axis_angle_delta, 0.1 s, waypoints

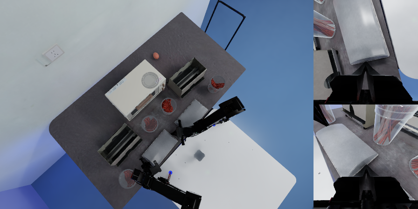R 174 27 25, 49 59 -64, 78 -63 2, 0. L 159 283 38, 32 -34 -89, -87 26 -41, 0. Camera 154 203 1314, 18 -19 -96, -72 -69 0

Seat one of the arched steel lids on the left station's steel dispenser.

right position: 0.9 0.8 2.6; rotation: 0.63 0.00 0.78 2.2
left position: 1.1 -0.3 2.2; rotation: -0.90 0.32 0.29 1.2
